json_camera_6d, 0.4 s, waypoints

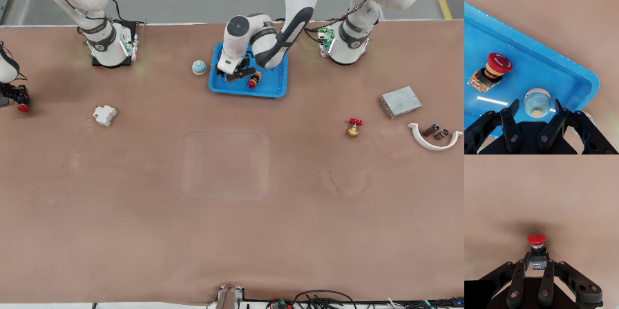R -898 -239 1179, -3 14 99, -97 23 -6, 35. L -5 -361 1212, -6 12 99, -94 33 -10, 79. Camera 1039, -2 -34 -94
{"right": {"position": [-0.898, -0.239, 1.179], "rotation": [0.233, 0.963, -0.134, -0.972, 0.227, -0.062], "gripper": 0.035}, "left": {"position": [-0.005, -0.361, 1.212], "rotation": [0.340, 0.936, -0.094, -0.938, 0.330, -0.102], "gripper": 0.079}}

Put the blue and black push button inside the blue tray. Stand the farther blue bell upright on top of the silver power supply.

{"right": {"position": [-0.897, -0.241, 1.178], "rotation": [0.235, 0.963, -0.133, -0.972, 0.228, -0.064], "gripper": 0.000}, "left": {"position": [-0.009, -0.361, 1.216], "rotation": [0.344, 0.935, -0.091, -0.937, 0.335, -0.102], "gripper": 0.025}}
